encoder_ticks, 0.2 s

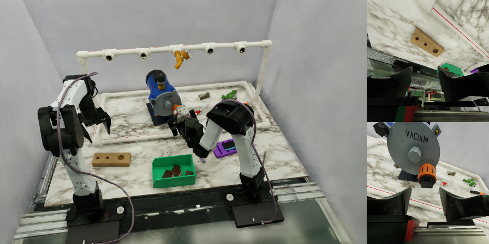R joints 43 113 34 77 31 -15, 385 -70 110, 98 21 -3, 21 -94 27, 78. L joints 0 98 89 -81 0 -31, 277 291 170, 0 1 -100, 52 -85 0, 72. Camera -425 22 886, 71 -9 -70, -12 -99 0
2537,3336,2440,2928,2401,1876,78,2048,3158,3056,1125,2049,1695,72

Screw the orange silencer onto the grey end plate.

2557,3274,2394,2939,2427,1874,78,2048,3158,3056,1125,2049,1695,73
